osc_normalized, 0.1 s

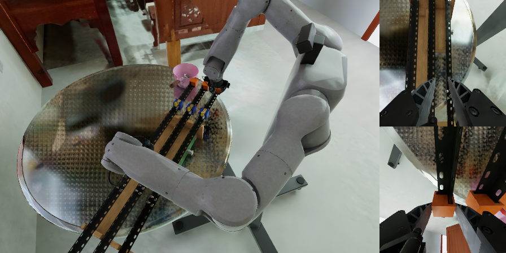R 369 -273 110, 0 -42 -91, 100 -1 0, 40. L 410 368 204, -1 -31 -95, -100 0 0, 25. Camera 120 640 940, 26 -56 -78, -91 -42 0

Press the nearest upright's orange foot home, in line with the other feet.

[0.000, 0.000, 0.000, 0.000, 0.000, 0.000, 1.00, 0.000, 0.000, 0.000, 0.000, 0.000, 0.000, 0.37]
